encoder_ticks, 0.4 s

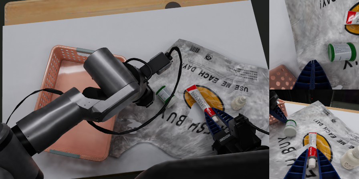R joints 26 -23 13 -96 57 -16 -25, 298 -202 38, 83 36 -43, 40 -92 -1, 20. L joints -49 20 -57 -73 -136 -61 -89, 399 -26 25, 19 -29 -94, -84 -55 0, 1. Camera 127 33 920, 29 -3 -96, -11 -99 0
2343,1784,2196,953,2692,1868,1759,20,1491,2273,1395,1222,496,1351,1037,1

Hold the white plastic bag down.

2274,1620,2361,901,2685,2064,1890,16,1491,2273,1392,1219,493,1348,1035,0
